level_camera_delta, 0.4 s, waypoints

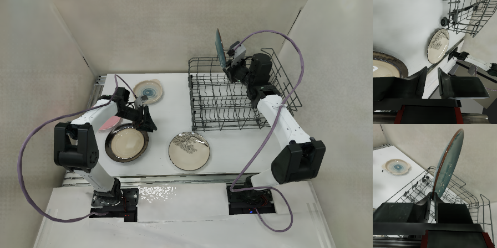R 179 524 595, -50 19 84, 78 -31 54, 7. L -152 724 401, 76 65 6, 65 -76 -3, 30. Camera 857, 1 86 51, 100 -1 0

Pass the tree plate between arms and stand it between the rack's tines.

R553509520481498516493 L500547470490506506499
